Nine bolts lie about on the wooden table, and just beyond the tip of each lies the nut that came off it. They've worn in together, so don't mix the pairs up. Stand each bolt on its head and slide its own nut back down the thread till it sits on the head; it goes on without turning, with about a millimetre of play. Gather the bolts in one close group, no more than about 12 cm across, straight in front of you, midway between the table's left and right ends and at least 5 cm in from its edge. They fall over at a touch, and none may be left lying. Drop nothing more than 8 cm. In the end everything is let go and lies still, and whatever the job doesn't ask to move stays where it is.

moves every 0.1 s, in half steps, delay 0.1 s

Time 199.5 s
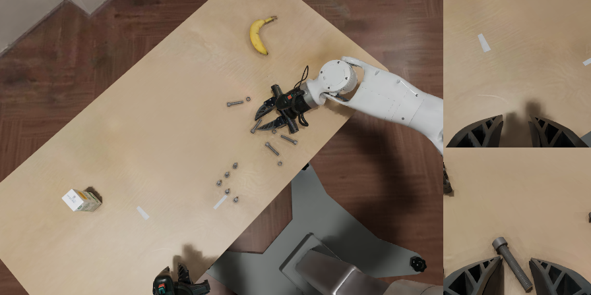C577 R524721320426561472464499593018e626651290 L470692223485586548596500529021e502609121

R500500502500500500490
R500500502500500500492
R500500500500500500493
R500500500500500500495
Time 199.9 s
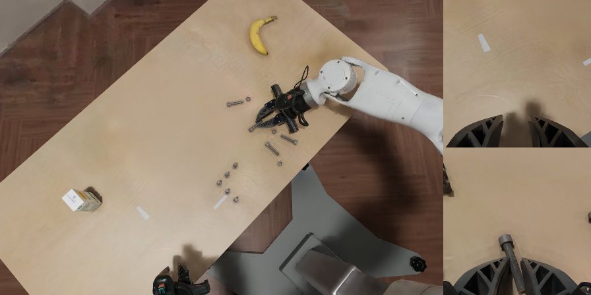C577 R524721320426561472464499593008e626651290 L470692223485586548596500529021e502609121

R500500500500500500495
R500500500500500500495
R499488496506496501504
R497478495513492503500
R493462479537480508500
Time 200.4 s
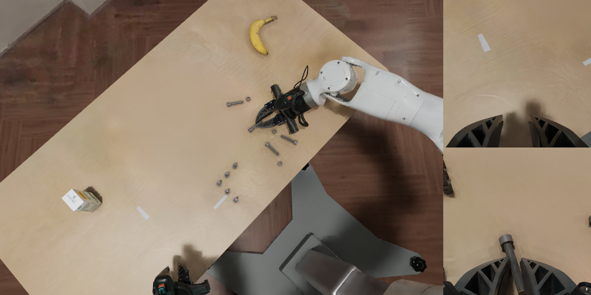C577 R523719319426561473462495592008e629650290 L470692223485586548596500529021e502609121

R490454463556468512500
R483446440567458514500
R482446436570456511500
R478446429572454509500
